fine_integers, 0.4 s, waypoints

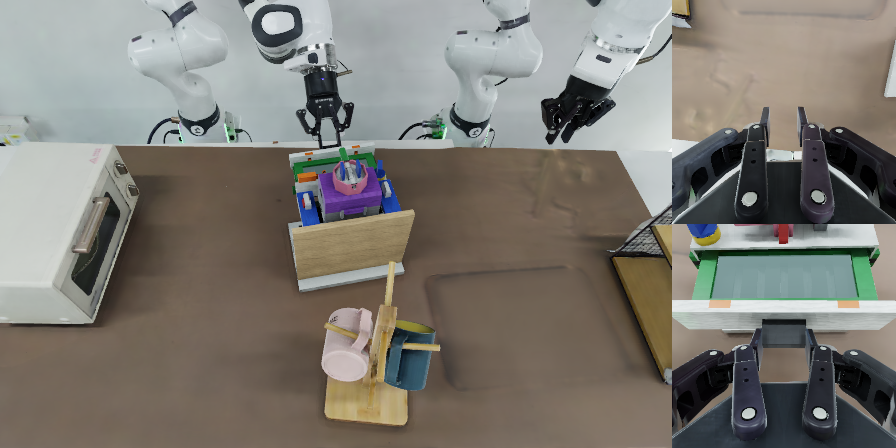R 301 -22 183, 69 15 -71, 19 -98 -2, 40. L 410 430 316, 0 0 -100, 11 -99 0, 28. Camera 1031 -35 884, -58 3 -81, 1 100 2
30148,-2243,18322,-28067,-2585,-11630,4000,40998,43010,31587,31364,1721,-29,2837

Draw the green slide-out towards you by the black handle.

29369,-2333,17836,-28261,-2723,-11625,50,41006,43013,31604,31364,1716,-30,2802
